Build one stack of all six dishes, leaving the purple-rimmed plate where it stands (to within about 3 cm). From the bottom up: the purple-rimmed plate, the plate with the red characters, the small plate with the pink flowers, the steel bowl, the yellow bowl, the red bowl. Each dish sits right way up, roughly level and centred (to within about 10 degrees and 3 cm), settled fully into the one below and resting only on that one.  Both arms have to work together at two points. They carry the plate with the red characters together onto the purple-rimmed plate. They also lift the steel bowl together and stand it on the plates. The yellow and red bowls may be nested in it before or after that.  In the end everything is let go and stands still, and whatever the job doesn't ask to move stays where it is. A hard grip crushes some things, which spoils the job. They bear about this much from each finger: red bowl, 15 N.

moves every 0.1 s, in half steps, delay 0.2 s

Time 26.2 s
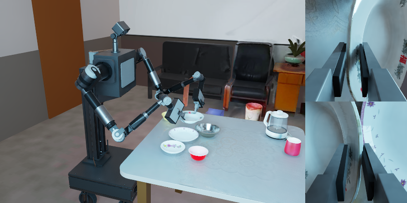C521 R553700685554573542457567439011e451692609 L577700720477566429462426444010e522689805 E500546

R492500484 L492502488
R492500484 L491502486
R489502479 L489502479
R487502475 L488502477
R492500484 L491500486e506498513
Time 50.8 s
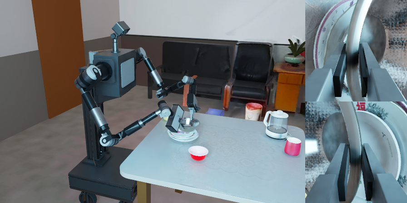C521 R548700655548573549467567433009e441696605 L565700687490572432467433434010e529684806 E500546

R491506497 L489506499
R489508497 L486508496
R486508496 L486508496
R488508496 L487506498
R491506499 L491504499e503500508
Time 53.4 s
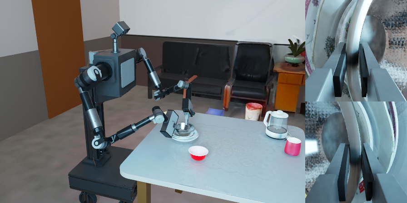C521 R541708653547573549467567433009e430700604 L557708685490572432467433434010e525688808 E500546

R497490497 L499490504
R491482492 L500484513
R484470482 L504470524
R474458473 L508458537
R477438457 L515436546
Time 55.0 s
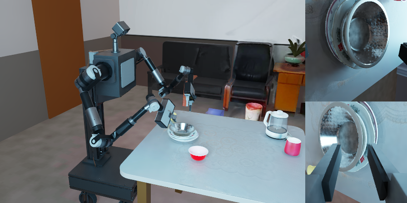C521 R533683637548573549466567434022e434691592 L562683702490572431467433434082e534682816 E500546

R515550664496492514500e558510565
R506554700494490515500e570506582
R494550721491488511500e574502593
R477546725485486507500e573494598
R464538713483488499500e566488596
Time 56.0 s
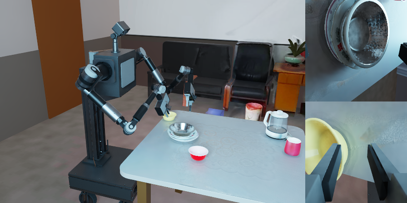C521 R526706726534585540469550419022e462691631 L562683702490572431466433434082e534682816 E500546

R497498505
hold
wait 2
R501510504
R503522508
R501526510
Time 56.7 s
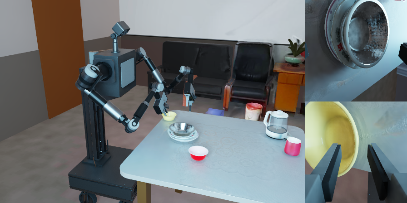C521 R524707732535585539471549418022e464690635 L562683702490572431467433434082e534682816 E500546

R500516506
R503514508
R508520510
R508524510
R508522510
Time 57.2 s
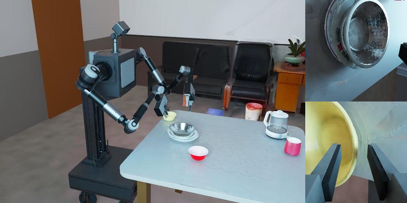C521 R525712733535585539471549418022e463691635 L562683702490572431467433434082e534682816 E500546

R504514507e488510515
R503508503e488510515
R501504504500500500483
R500502500500500500483
hold
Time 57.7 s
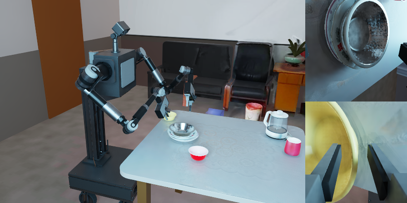C521 R527717736535585538471549418015e460693638 L562683702490572431467433434082e534682816 E500546

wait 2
R500482500
R500466500
R493448479
R486434458
R487430449
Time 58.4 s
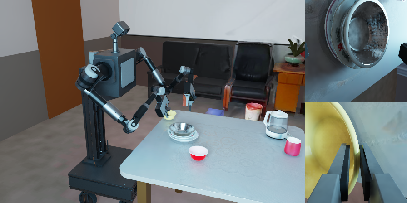C521 R527714735534586538471549418007e461692638 L562683702490572431467433434082e534682816 E500546

R487430449
R487432449
R487432449
R493460473
R500488494
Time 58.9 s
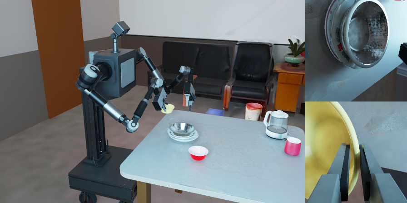C521 R521694722534586539471549418007e466688632 L562683702490572431467433434082e534682816 E500546

hold
hold
R510502486e497500492
R535506448e489504474
R560512397499500503500e478506455
R574516355e471508438
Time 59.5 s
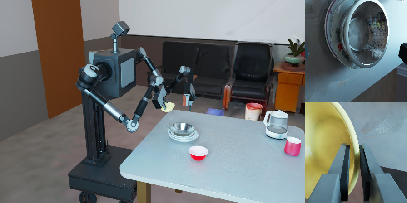C521 R523691716535585539472549417007e466687628 L562683702490572432467433434082e534682816 E500546

R577516327e463506428
R566516313e461504427
R550514323e461502433
R533508354501504497500e467500446
R516504408e476500466
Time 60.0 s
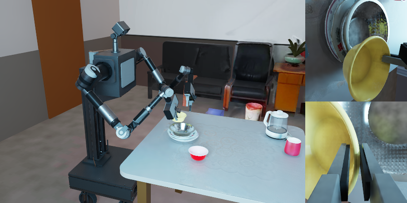C521 R540695679534586538472548417007e459688613 L562683702490572432467433434082e534682816 E500546

R505502465e491498486
R501500496
hold
hold
hold
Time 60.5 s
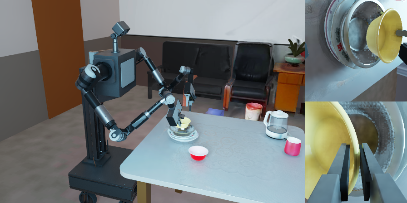C521 R544696658535585538471549418007e453689606 L562683702490572432466433434082e534682816 E500546

R500510500
R502520499
R500524500
R500520500
R498518501
R498518501
R500514500
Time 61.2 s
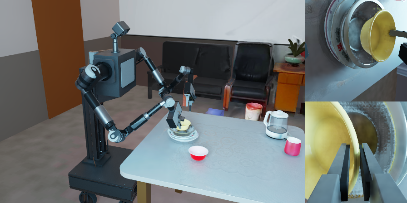C521 R544700659535585539471549418007e451690606 L562683702490572432466433434082e534682816 E500546

R500512500
R500510500
R499510498
R500510500
R498510501
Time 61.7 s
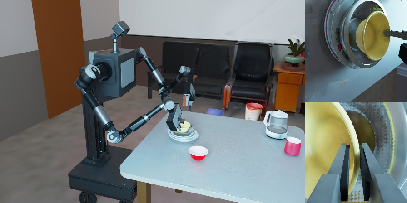C521 R544704659535585539471549418007e449691606 L562683702490572432466433434082e534682816 E500546

R498508501
R500508500
R500508500
R500508500
R499508498
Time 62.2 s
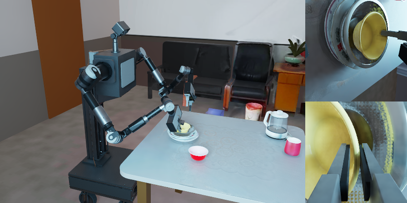C521 R544707659535585539471549418007e448692606 L562683702490572432466433434082e534682816 E500546

R500508500
R500508500
R498508501
R498508501
R500506500
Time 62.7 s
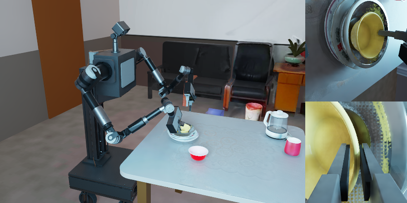C521 R544709659535585539471549418007e447693606 L562683702490572432466433434082e534682816 E500546

hold
hold
hold
hold
R501500502500500500507
R501498504500500500507
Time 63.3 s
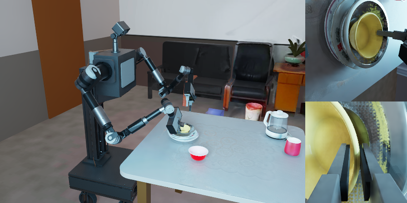C521 R544710659535585539471549418007e446693606 L562683702490572432466433434082e534682816 E500546

R497488499
R494482494
R487466485
R480452479
R483434461
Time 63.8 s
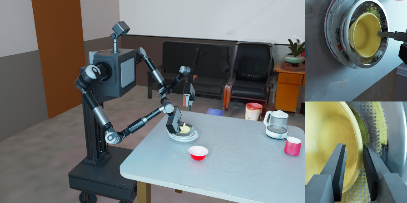C521 R543708658535586539471549418014e447693605 L562683702490572432466433434082e534682816 E500546

R484420446
R487418443500500500508
R487422448500500500508
R494456470
R501490491
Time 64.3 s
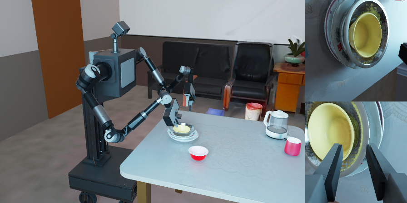C521 R538689647534586539471549418021e450687599 L562683702490572432466433434082e534682816 E500546

hold
hold
R508502487500502500500e499498498
R533510447499506498500e497496492
R557522399499512498500e497490484
R565534360498516501500e497486478
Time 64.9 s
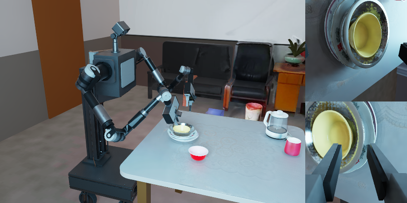C521 R538685644535586539471549418021e452684596 L562683702490572432466433434082e534682816 E500546

R561544338498516501500e498482475
R548552334499514503500e496482476
R527556349497512505500e497484478
R515546381499510503500e496488482
R505528429501506502500e496492489
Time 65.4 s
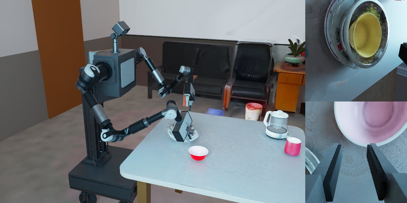C521 R553696606539586532461547421021e450681591 L562683702490572432466433434082e534682816 E500546

R500510475e499496496
hold
hold
hold
hold
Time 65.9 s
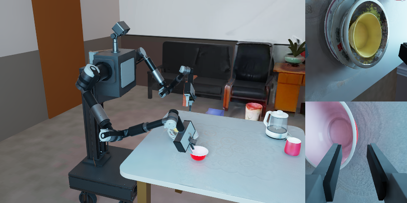C521 R555704589539587530456546423021e450679588 L562683702490572432466433434082e534682816 E500546

R507510502
R513518506
R513522508
R513522506
R511522507
R510522509
R510522509
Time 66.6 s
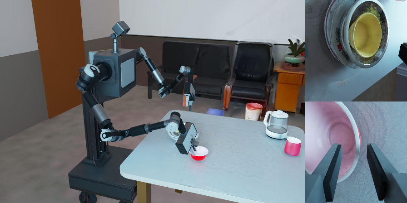C521 R558707590539587530456546423021e451680590 L562683702490572432466433434082e534682816 E500546

R507520508
R504514505
R503510501
R502504499500500500485
R500500500500500500485
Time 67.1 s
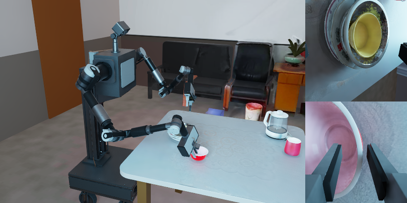C521 R561712592540587530457546423021e452681592 L562683702490572432466433434082e534682816 E500546

hold
hold
hold
hold
R500484500
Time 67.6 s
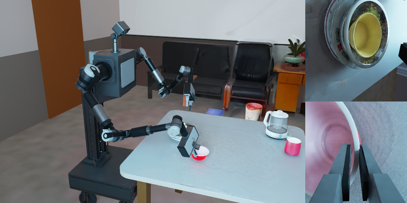C521 R561712592540587530457546423006e452680592 L562683702490572432466433434082e534682816 E500546

R500468500
R500434500
R502406499
R504396499
R504396499
R504440499
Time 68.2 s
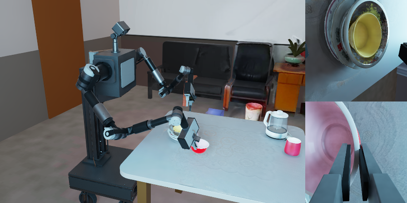C521 R560698592539587530456546423006e456676590 L561683702490572432466433434082e534682816 E500546

R504484499
hold
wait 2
R498504530498498501500e499510511
R490514607497492503500e503532539
R472522693497484503500e502554573
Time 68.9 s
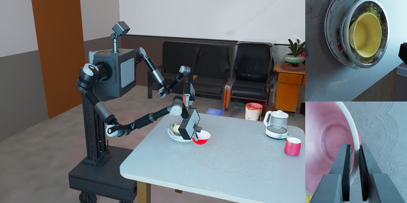C521 R561687593540587530457546422006e460672590 L561683702490572432466433434082e534682816 E500546

R450524745498480501500e497568596
R431514751501480497500e490566603
R426504713503482497500e488554591
R446498634504488499500e491532560
R479496551e495512523
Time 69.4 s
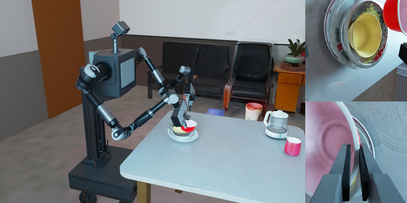C521 R549691647535588534468545417006e459685608 L561683702490572432466433434082e534682815 E500546

R496500508
hold
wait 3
R500510500
R500520500
R498524501
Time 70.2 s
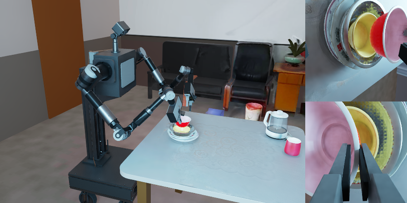C521 R544692658533587536471546416006e458689615 L561683702490572432466433434082e534682815 E500546

R498522501
R500518500
R500516500
R500514500
R498512501
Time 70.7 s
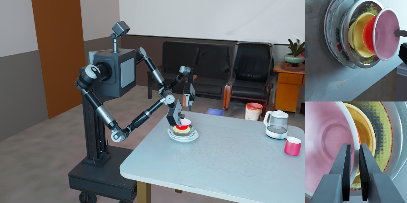C521 R544697658534587536471546416006e455691615 L561683702490572432466433434082e534682815 E500546

R498512501
R500512500
R500510500
R499508498
R500508500
